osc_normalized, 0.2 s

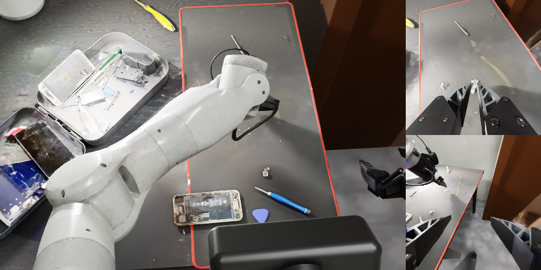R 354 -291 130, 78 24 -58, 29 -96 -2, 80. L 561 -54 41, 47 -15 -87, -29 -96 0, 11. Camera -38 73 910, 52 -3 -86, -6 -100 0

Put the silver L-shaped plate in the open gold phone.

[0.000, 0.000, 0.000, 0.000, 0.000, 0.000, -1.00, 0.014, -0.007, -0.008, 0.007, 0.018, -0.067, 0.20]
